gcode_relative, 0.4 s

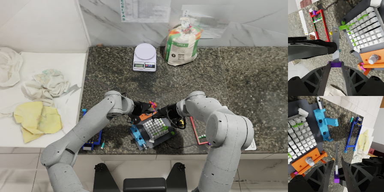R 441 -68 190, 7 70 -71, -18 71 68, 20. L 472 -55 195, 17 -70 -69, 8 71 -70, 23. Camera 8 12 1236, 47 -2 -88, -2 -100 2

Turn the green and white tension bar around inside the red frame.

T1 G91 G1 X-3.3 Y-35.6 Z24.8 A0.2 B1.7 C-4.7 S59.5
T2 G91 G1 X0.0 Y0.0 Z0.0 A0.0 B0.0 C0.0 S11.1
